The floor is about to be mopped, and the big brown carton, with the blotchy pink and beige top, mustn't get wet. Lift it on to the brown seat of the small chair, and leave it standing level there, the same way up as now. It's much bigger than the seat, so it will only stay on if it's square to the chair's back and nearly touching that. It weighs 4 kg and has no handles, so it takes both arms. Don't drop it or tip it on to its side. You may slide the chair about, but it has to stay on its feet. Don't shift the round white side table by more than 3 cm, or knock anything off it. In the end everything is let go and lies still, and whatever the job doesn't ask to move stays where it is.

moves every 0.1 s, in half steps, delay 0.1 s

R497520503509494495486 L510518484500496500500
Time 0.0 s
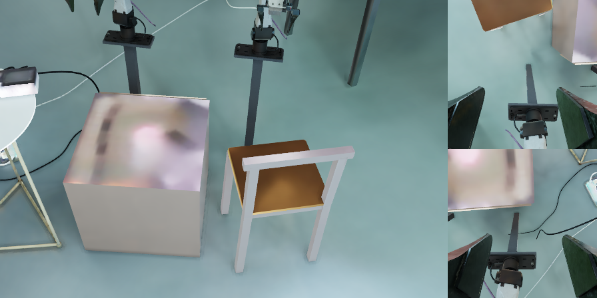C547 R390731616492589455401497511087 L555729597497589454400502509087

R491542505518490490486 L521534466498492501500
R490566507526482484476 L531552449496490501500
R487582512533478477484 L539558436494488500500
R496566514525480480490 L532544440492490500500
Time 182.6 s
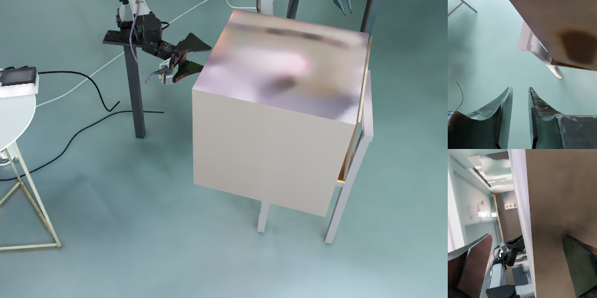C547 R501732557592517464487598513088 L628736645529545415410543492019

R535586458514506512500
R541588464516504512500
R548590473519502513500
R558590493521498513500
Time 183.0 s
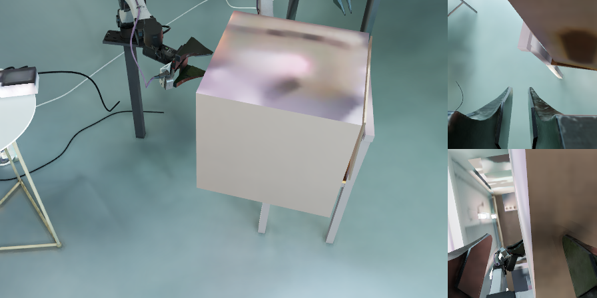C547 R502732551591517462487598512088 L628736645529545415410543492019

R570590510522494512500
R580584536524488510500
R595580557524482510500
R601578570523480508500
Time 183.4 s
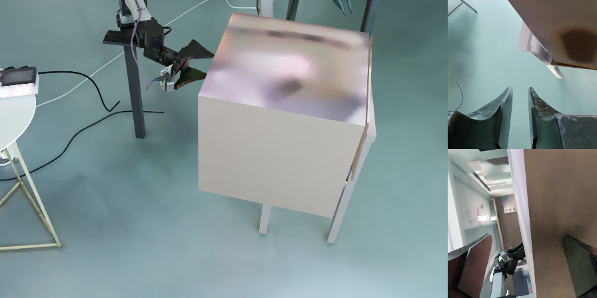C547 R503732549591518462486598513088 L628736645529545415410543492019

R605578579525478507500
R605578579523478508500
R605578583523478508500
R603576584523476508500
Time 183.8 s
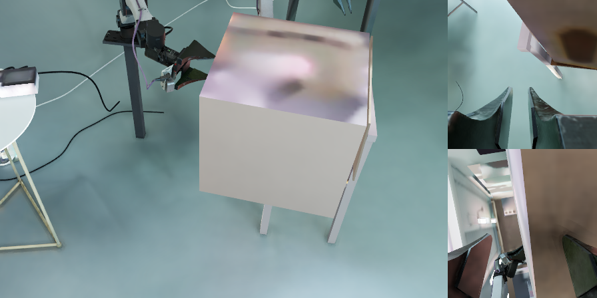C547 R504733548590519460485598514088 L628736645529545415410543492019

R598574583523476508500
R596568582523474506500
R594568582523474506500
R594568582523474506500
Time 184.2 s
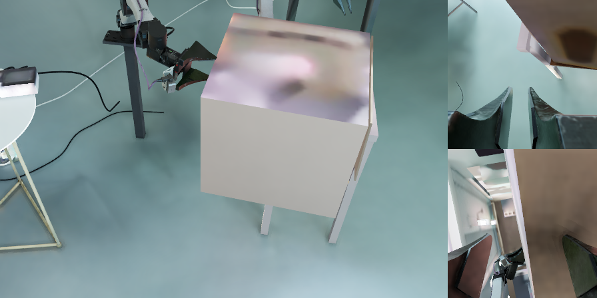C547 R505733548589520459485598515088 L628736645529545415410543492019

R594568582523474506500
R594568582523474506500
R594568582523474506500
R573558568516478506500 L500500500500500500540
R554546553512484505500 L500500500500500500540
R537536541507488504500 L500500500500500500540
R521526527503492503500 L500500500500500500529
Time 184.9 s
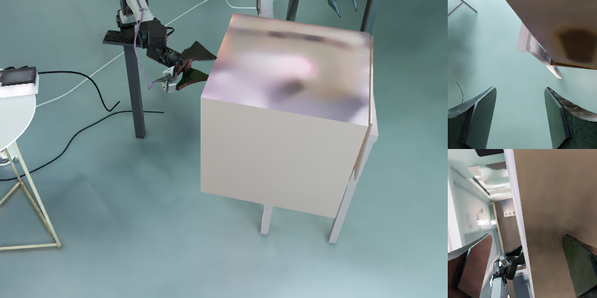C547 R505734549589520459485598515088 L628736645529545415410543492061

R507520523501494502500 L500500500500500500522
R493516517499496502500 L500500500500500500508
R477516526
R460512533
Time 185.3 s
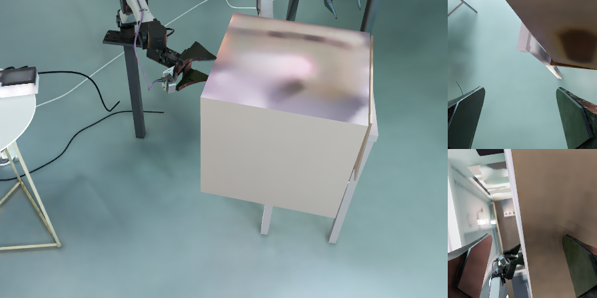C547 R505735549589519459486598514088 L628736645529545415410543492087

R446508543
R432498544
R430498538
R436504536
